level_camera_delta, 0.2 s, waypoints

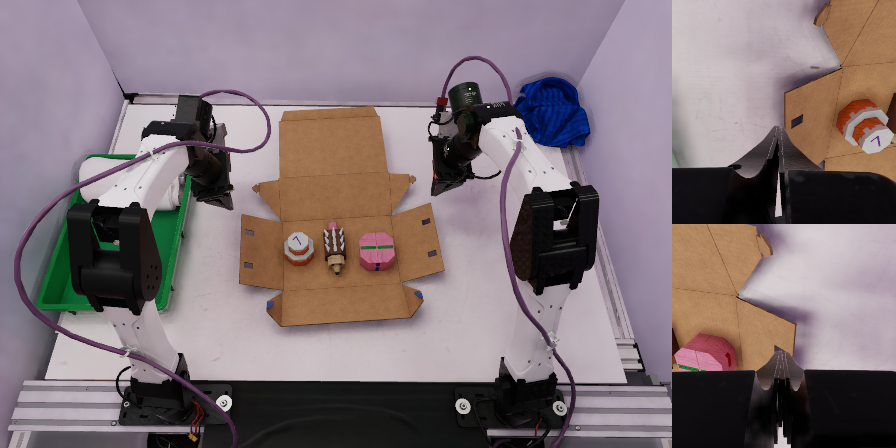R 205 837 598, -25 93 28, 97 23 12, 0. L -225 838 564, 19 93 31, 97 -22 6, 0. Camera 943, 0 85 52, 100 0 0

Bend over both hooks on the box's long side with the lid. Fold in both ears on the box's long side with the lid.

R497505554511506493500 L499505549509495510500
